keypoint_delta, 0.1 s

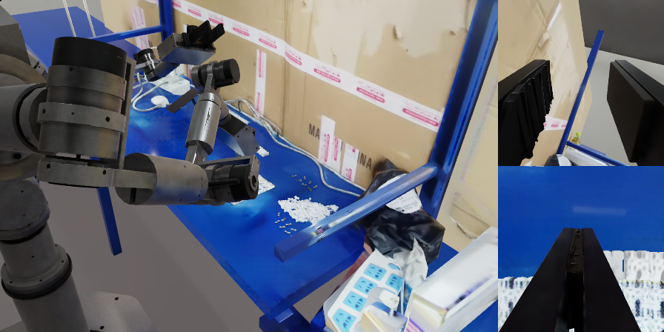R -1 621 966, 35 90 27, 59 1 -80, 0. L -95 336 1181, 68 -61 -41, -69 -33 -64, 37. Camera 647, 0 55 84, 100 0 0

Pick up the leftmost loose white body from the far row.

R502505500501501498501501498 L500502501500499497505503503
